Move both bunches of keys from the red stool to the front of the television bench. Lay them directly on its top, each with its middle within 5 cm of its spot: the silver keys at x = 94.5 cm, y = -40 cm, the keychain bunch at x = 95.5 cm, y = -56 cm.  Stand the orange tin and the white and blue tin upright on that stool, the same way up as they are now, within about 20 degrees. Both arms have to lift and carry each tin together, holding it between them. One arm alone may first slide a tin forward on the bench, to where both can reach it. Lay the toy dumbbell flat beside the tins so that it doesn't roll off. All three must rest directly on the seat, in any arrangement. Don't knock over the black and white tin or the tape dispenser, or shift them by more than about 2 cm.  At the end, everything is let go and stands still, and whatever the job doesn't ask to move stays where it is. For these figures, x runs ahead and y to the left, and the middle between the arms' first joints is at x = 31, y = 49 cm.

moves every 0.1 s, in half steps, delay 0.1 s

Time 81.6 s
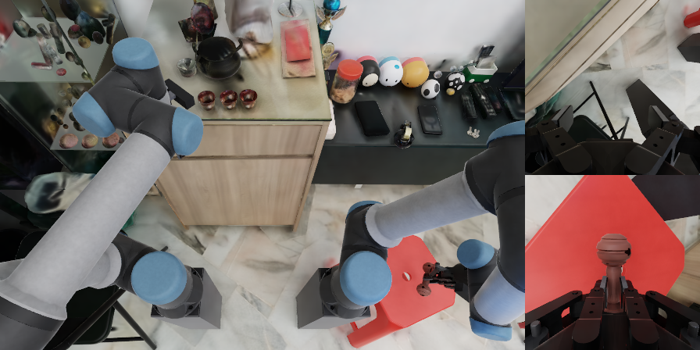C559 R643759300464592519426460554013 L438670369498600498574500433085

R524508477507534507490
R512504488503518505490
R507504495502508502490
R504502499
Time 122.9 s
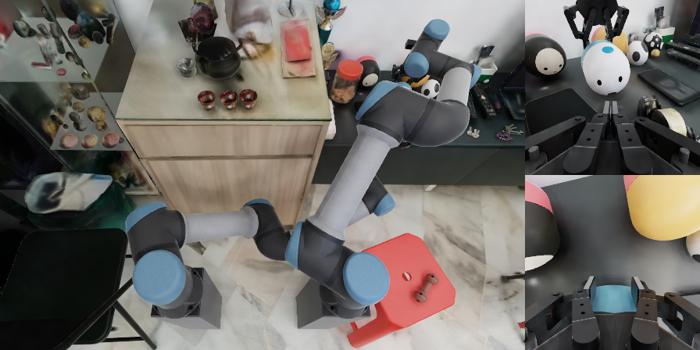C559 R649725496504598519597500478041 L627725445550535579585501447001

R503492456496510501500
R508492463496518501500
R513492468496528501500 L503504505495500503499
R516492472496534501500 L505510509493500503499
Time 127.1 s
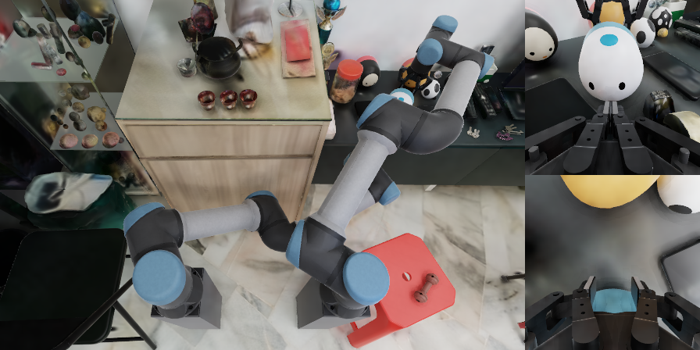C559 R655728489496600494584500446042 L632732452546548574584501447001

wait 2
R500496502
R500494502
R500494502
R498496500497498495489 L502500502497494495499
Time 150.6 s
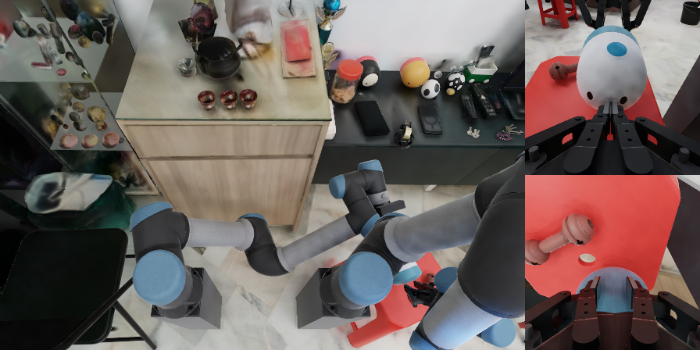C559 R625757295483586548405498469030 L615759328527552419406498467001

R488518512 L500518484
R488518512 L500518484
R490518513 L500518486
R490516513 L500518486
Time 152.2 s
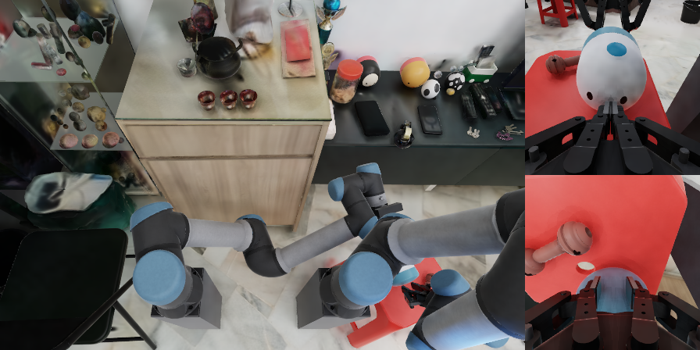C559 R625762295482586548405498469030 L614763328527552419405498467001

R491508509 L500514490
R491508509 L500512490
R491506509 L500510490
R491504509 L500508490
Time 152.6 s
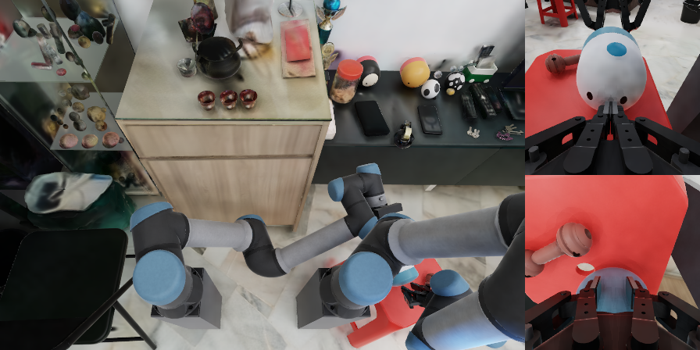C559 R625763295482586548405498469030 L614764328527552419405498468001

R491504509 L498508490
R491502509 L498508490
R491502509 L498508490
R491502509 L500508490
R491502509 L500506490
R491502509 L500506490
R491502509 L500506490
R490502511 L500506490
R490502511 L500506490
R491502509 L500506490
R491502509 L500506490
R493502505504500503540 L497506495
R494502501504500503540 L496506499
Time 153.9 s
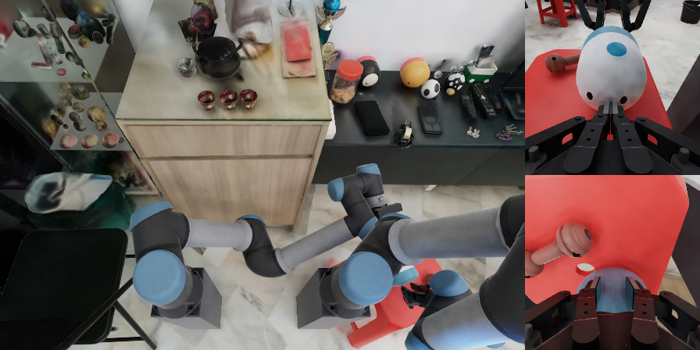C559 R625763295482586548405498469030 L614764327527552419405498468001

R494502497504500503540 L495506503
R497502493502500502540 L495506507
R500498488502500502539 L492502513
R502496484502500502525 L491496517
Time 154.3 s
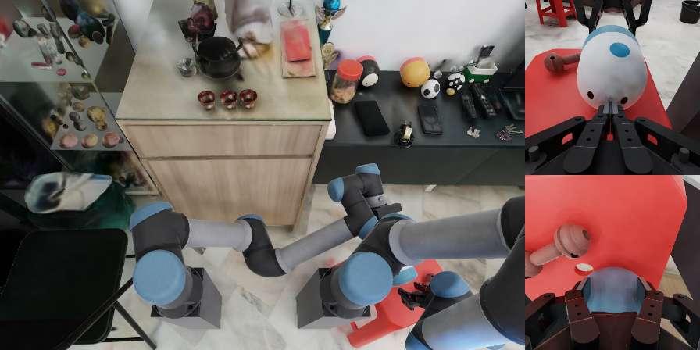C559 R625763295482585549405497469068 L614765328526552419405498468001

R503492480502500502511 L493492519
R503492482500500500508 L493492517
R503484482 L495482517
R505474483 L495472517
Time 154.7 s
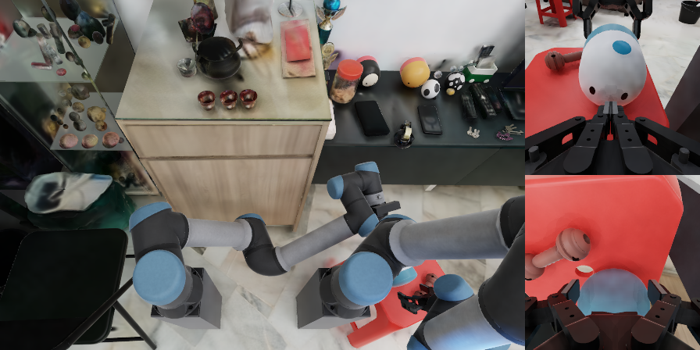C559 R625762293482585549405497469078 L613764330526552418405498468001

R505466483 L495464517
R505460483 L493458517
R502468486 L494464513
R502476490 L497474510
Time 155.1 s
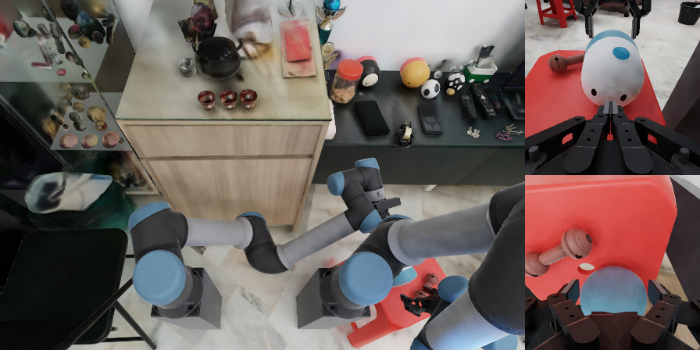C559 R626758291482585549405498469078 L613761332526552418405497468001

R501486494 L497482506
R501494496 L497488504
R500498498 L497492504
R498500498 L498494502
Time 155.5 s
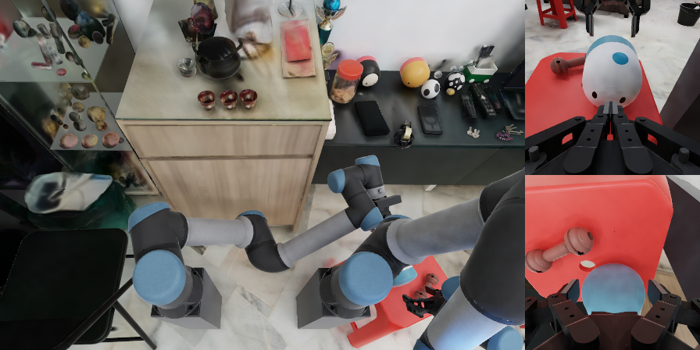C559 R626756290482585549405498469078 L612759332526551418405497468001

L500496502
hold
hold
hold
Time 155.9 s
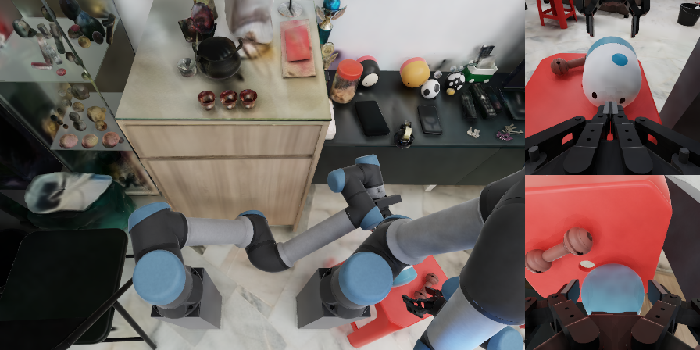C559 R626756290482585549405497469078 L612758333526552418405498468001

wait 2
L502502500502500500499
L505506507504500501499
L510512514510496502499
L519520523514494502499
L527528535520490503499
L537534548524484502499
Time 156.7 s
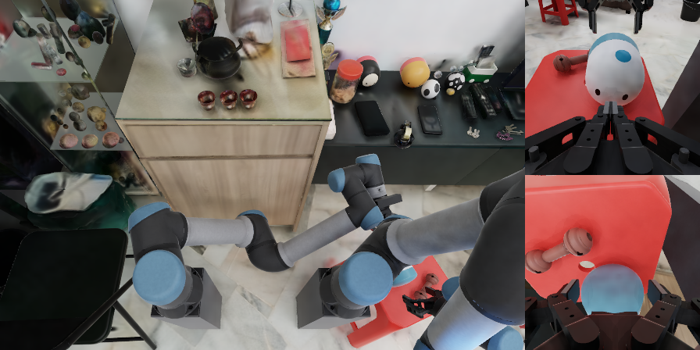C559 R626756290482585549405497469078 L614760335527555421406499467001

L547538562528480502499
L557540576532472501499
L567540589536466500499
L575538603539458498499
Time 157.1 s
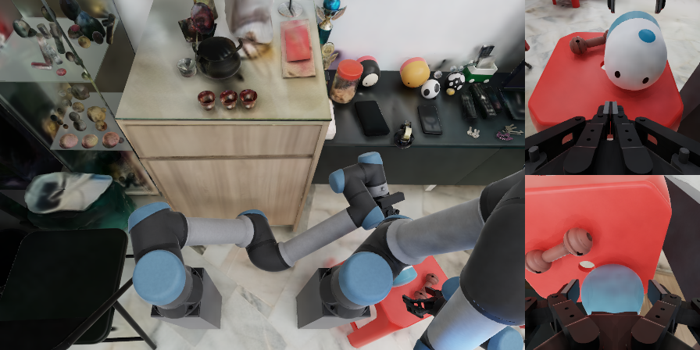C559 R626756290482585549405497469078 L619764342533565431409503459001

L583532616539452496499
L592522627540444492499
L596510640538436488499
L599496649535430483499
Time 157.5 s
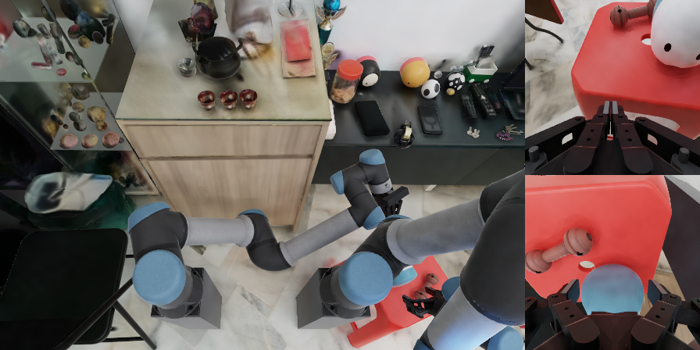C559 R626756290482585549405497469078 L629768357547574452419513442001

L597480659532422477499
L592462664529418470499
L586444667524414463499
L575428667517412456499
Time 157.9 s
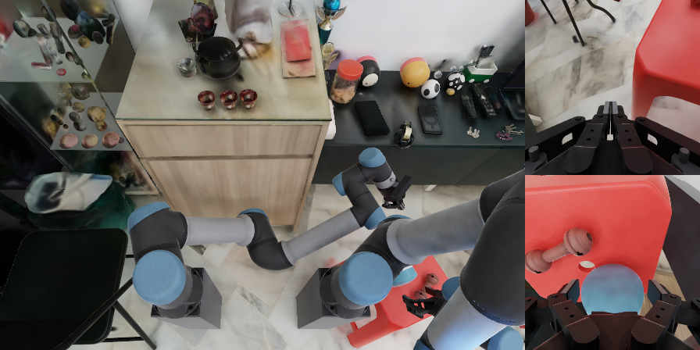C559 R626756290482585549405497469078 L640766373563574477440528425001

L564412666512410449499
L548400661505412442499
L531390656500414437499
L512382647497416431499
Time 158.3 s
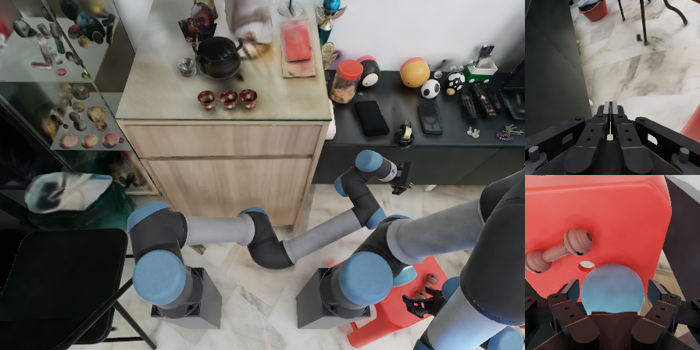C559 R626756290482585549405497469078 L648756393580560508478542412001

L495380637491420428499
L479380626487426425499
L465384612486432423499
L452390600483440425499
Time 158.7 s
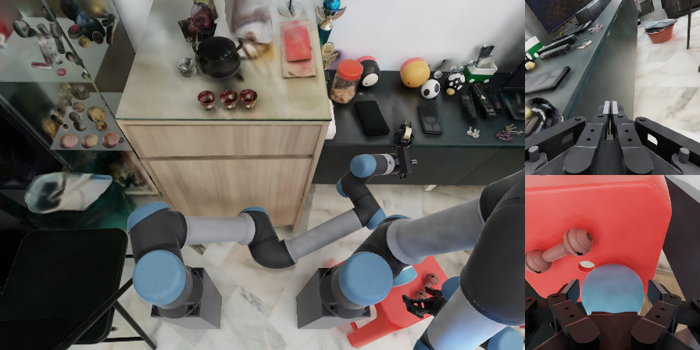C559 R626756290482585549405497469078 L649741410586536536521540411001

L444398588483446427499
L440410576483454429499
L437422565484460435499
L439436553487466441499
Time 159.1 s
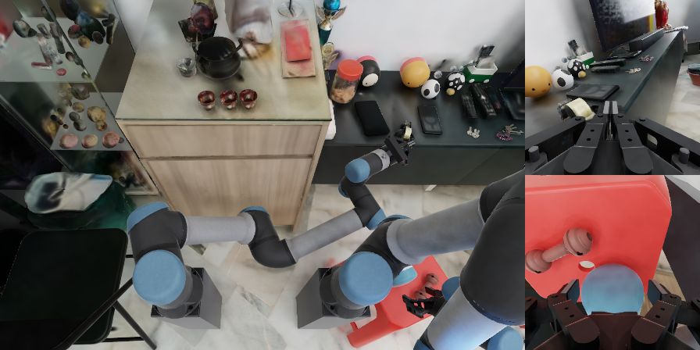C559 R626756290482585549405497469078 L643728422583512555551523417001

L445448542488474450499
L455462531490480460499
L466474521492486471499
L480486513495492481499
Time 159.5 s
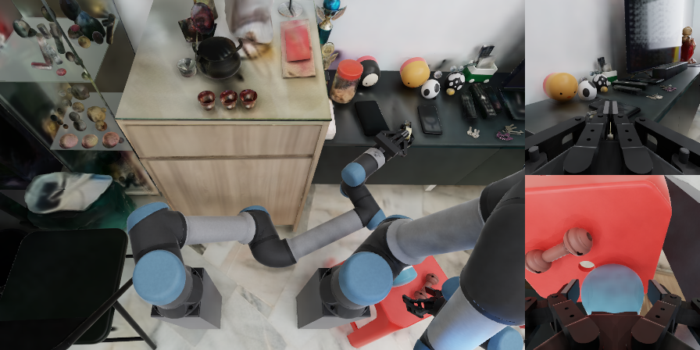C559 R626756290482585549405497469078 L635720428576496565565504424001

L489494508498494490499
L495500505
hold
hold
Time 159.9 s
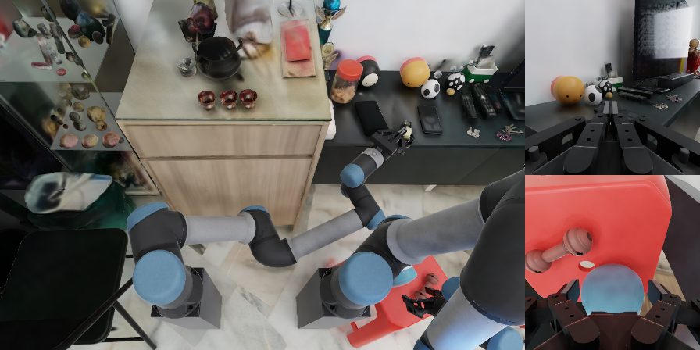C559 R626756290482585549405497469078 L634719429574493567567501426001

hold
hold
hold
hold
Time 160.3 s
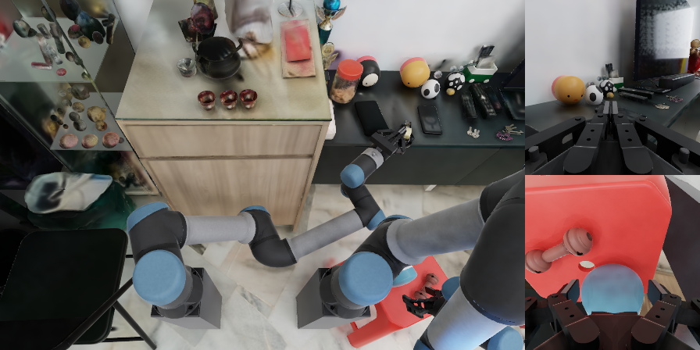C559 R626756290482585549405497469078 L634719429574493567567501426001

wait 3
R508498499500498500500
R530494501502492498500
R566490506503482494500
R609482517505468491500
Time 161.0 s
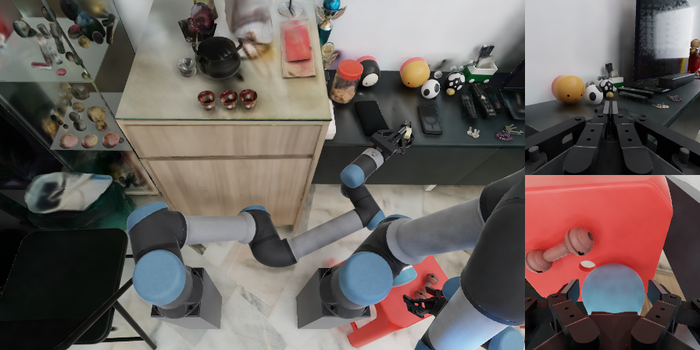C559 R628756290481585549405498468078 L634719429574493567567501426001

R652474540506456487500
R689462574509444483500
R716452620513436482500
R673460610510448485500
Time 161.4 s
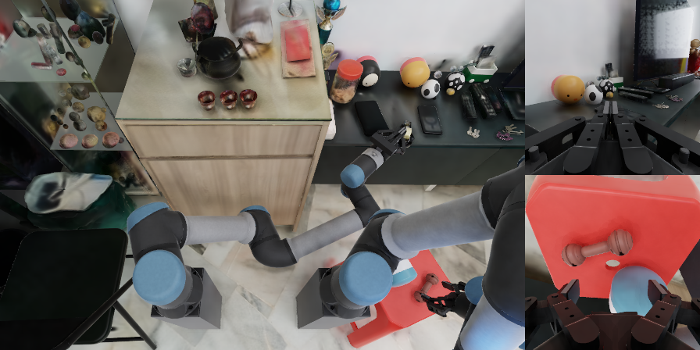C559 R647753295477585548413504450078 L634719429574494567567501426001

R679452653513444484500
R675442701517440484500
R638452671512452488500
R634442719516446488500
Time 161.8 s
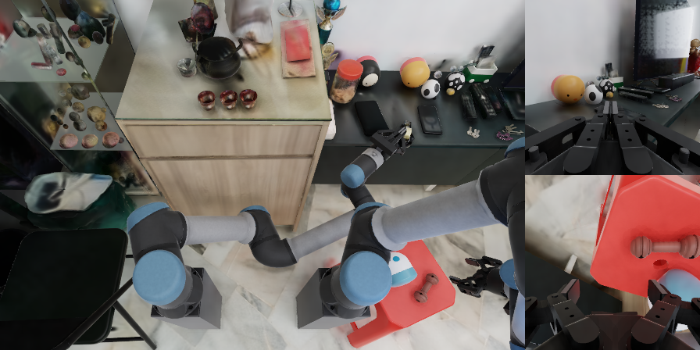C559 R668747314471584546428513432078 L634719429574494567567501426001

R618436759518442489500
R587448714514454490500
R571442748516450490500
R547438760515450492500
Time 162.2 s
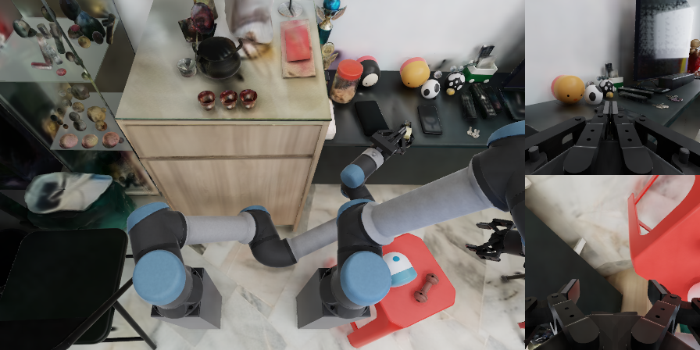C559 R680741337466583545443519420078 L634719429574493567567501426001

R531452707513460494500
R514450711513462496500
R501456688511466496500
R496464655509474497500
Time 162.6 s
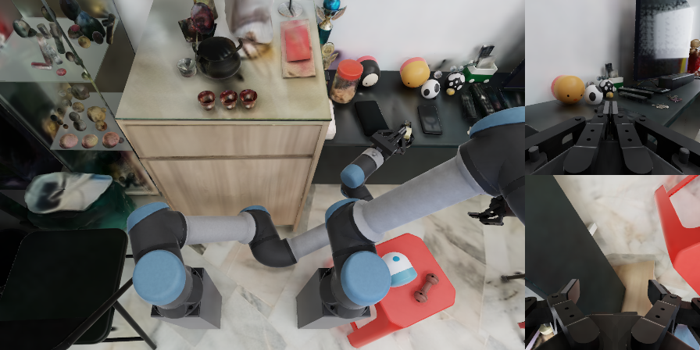C559 R685734364460581543458525413078 L634719429574493567567501426001

R495474611506480499500
R496486568504488499500
R498492538502494500500
R499498518
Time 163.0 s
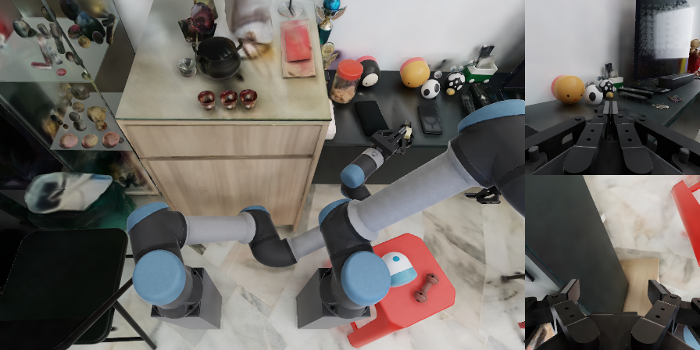C559 R685731379457580541466528410078 L634719429574493567567501426001

R500500510
R501500506
hold
hold
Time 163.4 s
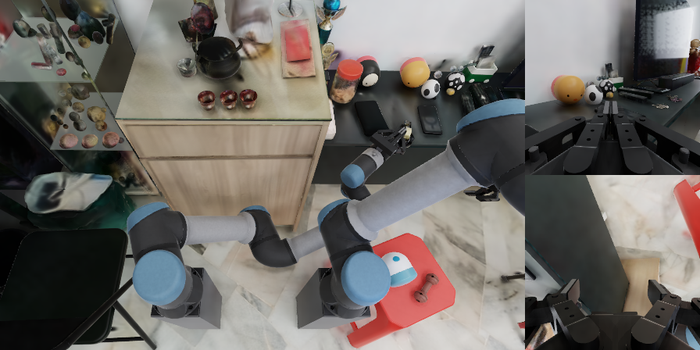C559 R684730381457580541467528410078 L634719429574493567567501426001

hold
R509500509503496494500
R530502541507486483500
R562502595516468464500
R592500662525448441500
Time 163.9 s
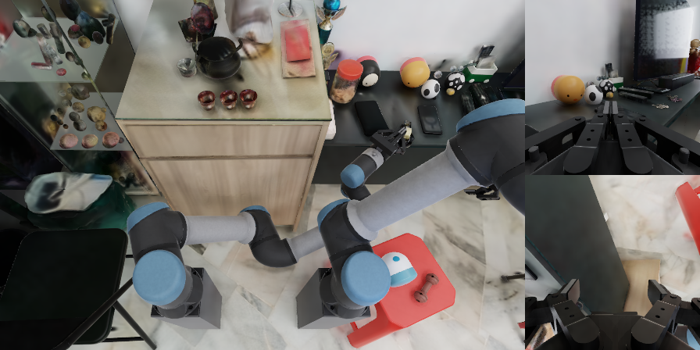C559 R686731383458581541470530410078 L634719429574493567567501426001

R613492738535428420500
R592492704529438432500
R587482760537426419500
R558484699528444439500
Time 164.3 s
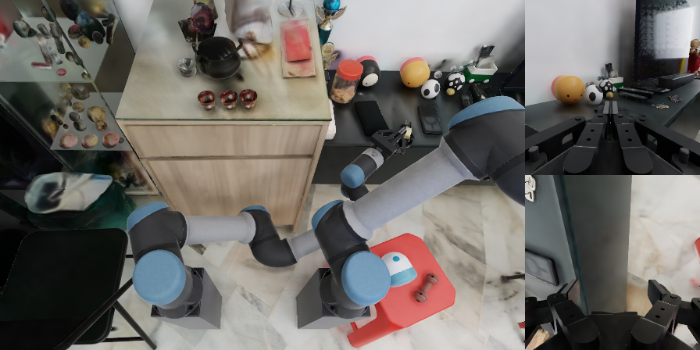C559 R699730409472586542507546411078 L634719429574493567567501426001

R549470762536428425500
R531476705527446441500
R512460775536428423500
R504466713528446439500
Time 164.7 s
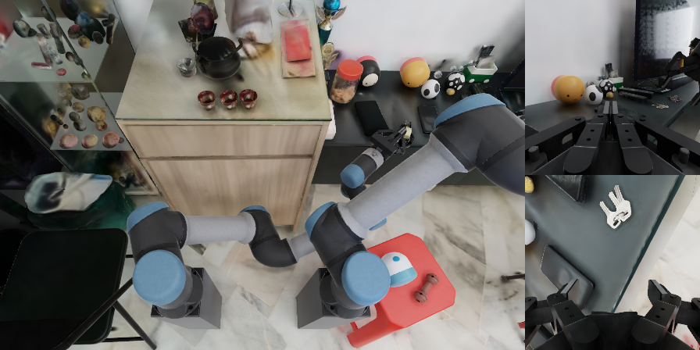C559 R704728433483587547538550422078 L634719429574493567567501426001

R475450779538430423500
R473460714530446440500
R439444768538432425500
R444456704529448442500
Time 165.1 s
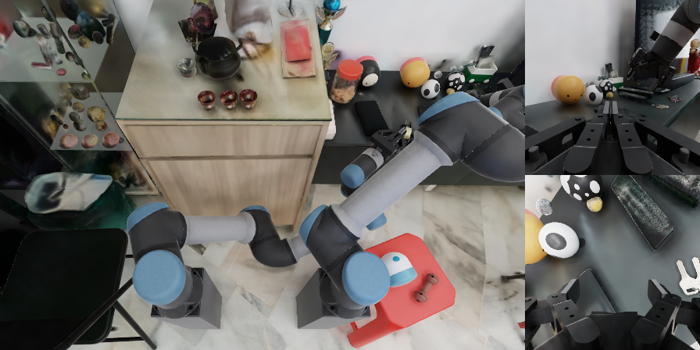C559 R702722467495582557573542446078 L634719429574493567567501426001

R408440745537438431500
R423454684528452448500
R393442710534446438500
R370436713536444435500
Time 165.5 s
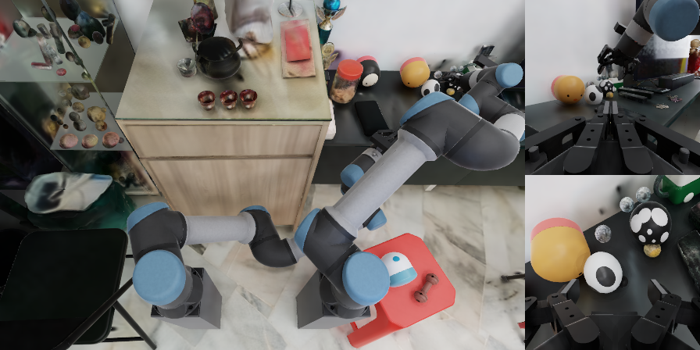C559 R694716490500575566590528468078 L634719429574493567567501426001

R391448667530456448500
R387450653530460450500
R408462613522470463500
R436474577516480474500
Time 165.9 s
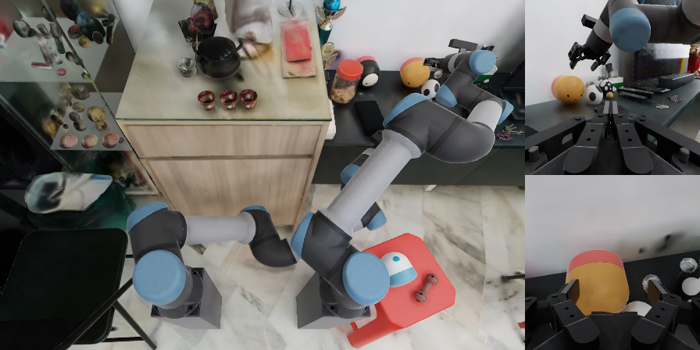C559 R679709514502564577599507491078 L634719429574493567567501426001

R460484547511488483500
R480492523505494491500
R492496511503496494500
R497498504
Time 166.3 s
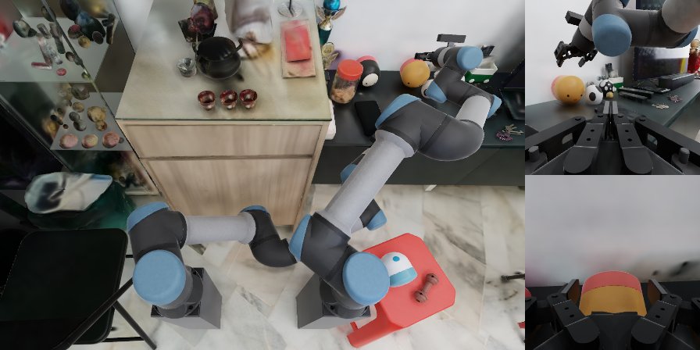C559 R674707520502561580600501497078 L634719429574493567567501426001

hold
hold
hold
hold
